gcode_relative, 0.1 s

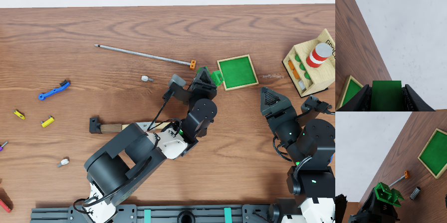R 292 -209 214, 91 25 -32, -18 -47 -87, 93. L 404 -42 149, 98 -12 -14, 9 -33 94, 26. Camera 22 31 905, 33 3 -94, 0 -100 -4

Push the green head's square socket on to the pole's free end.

T1 G91 G1 X16.1 Y23.0 Z0.0 A4.2 B-1.4 C5.3 S93.6
T2 G91 G1 X4.1 Y15.6 Z1.8 A-3.9 B-0.7 C1.7 S0.0
